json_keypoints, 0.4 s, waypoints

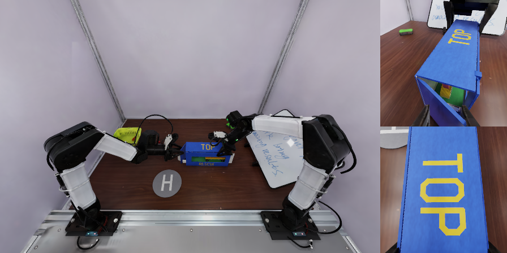R 304 -148 108, 2 59 -81, 100 -2 1, 75. L 298 57 106, 25 -92 -32, -96 -26 1, 34. Camera -171 0 651, 78 1 -63, 0 -100 -1
{"right": {"points": [301.6, -218.6, 205.1, 256.5, -147.3, 107.5, 351.0, -149.1, 108.4]}, "left": {"points": [268.8, 166.8, 143.9, 272.0, 49.7, 106.3, 324.5, 64.0, 105.5]}}

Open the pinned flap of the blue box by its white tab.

{"right": {"points": [301.5, -218.2, 205.9, 258.4, -148.0, 108.0, 347.5, -149.7, 108.1]}, "left": {"points": [343.3, 201.4, 139.4, 325.8, 86.8, 98.1, 379.5, 91.1, 98.8]}}
